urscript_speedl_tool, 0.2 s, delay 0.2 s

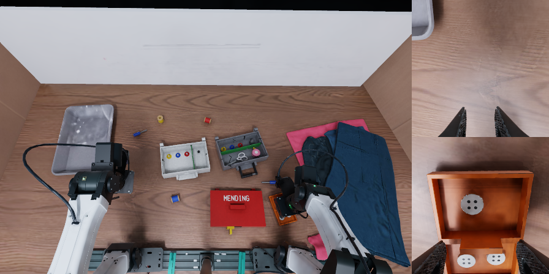R 303 841 132, 0 100 4, 97 0 25, 53. L -271 705 192, -21 93 29, 98 20 4, 21. Camera 876, 1 89 45, 100 -1 0

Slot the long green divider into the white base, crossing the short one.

speedl(in_tool([0.053, -0.026, -0.076, 0.19, 0.02, -0.41]), a=5) # right
rq_move(103) # right
speedl(in_tool([0.006, 0.110, 0.005, -0.43, 0.43, 0.28]), a=5) # left
rq_move(196) # left
